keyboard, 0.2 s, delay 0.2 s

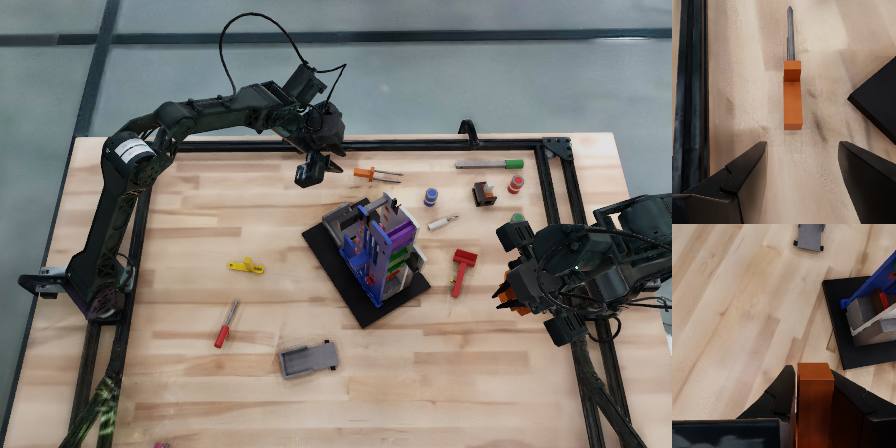R 248 821 260, -57 81 -13, -37 -11 92, 12. L -5 976 607, 65 76 -9, -14 0 -99, 37. Camera 1041, -1 90 43, 100 1 0

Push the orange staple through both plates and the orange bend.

R> x12
